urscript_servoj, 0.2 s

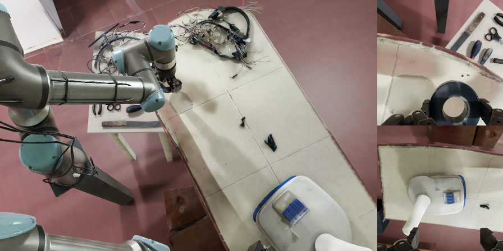R joints 44 -128 111 -95 -70 -42, 372 -333 434, 49 -2 -87, 0 100 -2, 87. L joints 82 -78 122 -134 -90 -16, 481 331 51, -1 0 -100, -14 99 0, 70. Camera 250 -163 1149, 18 27 -95, 83 -55 0
servoj([0.7668, -2.2299, 1.9356, -1.6660, -1.2217, -0.7388]) # right
rq_move(1) # right
servoj([1.4248, -1.3579, 2.1369, -2.3415, -1.5713, -0.2869]) # left
rq_move(50) # left

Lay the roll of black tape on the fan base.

rq_move(0) # right
servoj([1.4240, -1.3657, 2.1306, -2.3315, -1.5725, -0.2883]) # left
rq_move(166) # left
